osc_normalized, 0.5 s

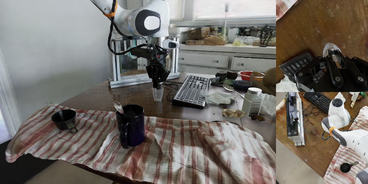R 760 31 75, 0 1 -100, -5 100 1, 16. Camera 290 -533 337, 51 78 -37, 83 -56 -3

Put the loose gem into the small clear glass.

[-0.001, -0.001, -0.003, 0.000, -0.001, 0.003, 0.99]
